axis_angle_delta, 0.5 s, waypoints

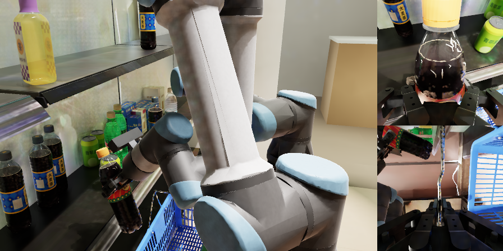R 299 -102 22, -1 99 -11, 0 -11 -99, 6. L 453 112 145, 65 -20 -73, -28 -96 2, 59. Camera 77 765 584, 25 -91 -34, -97 -26 0

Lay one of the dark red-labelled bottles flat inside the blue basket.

right position: 0.0 0.0 0.0; gripper: 0.0
left position: -1.2 -1.0 -0.2; rotation: -0.23 0.61 0.75 3.0; gripper: 1.9
